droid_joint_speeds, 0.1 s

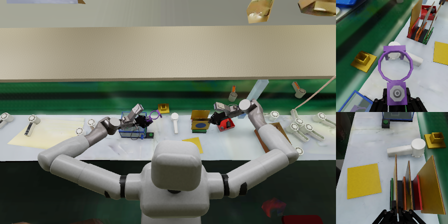R joints 89 66 -106 -77 49 -5 69, 441 -252 155, 1 71 -70, 100 -2 0, 3. L joints 69 111 -45 -112 -75 7 -17, 444 143 171, 41 -71 -57, -87 -50 0, 30. Camera -139 25 1234, 52 -1 -85, -1 -100 0

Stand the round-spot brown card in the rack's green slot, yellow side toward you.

[-0.03, -0.02, -0.01, 0.02, 0.00, -0.03, -0.03, 1.00, 0.00, 0.00, 0.00, 0.00, 0.00, 0.00, 0.00, 1.00]
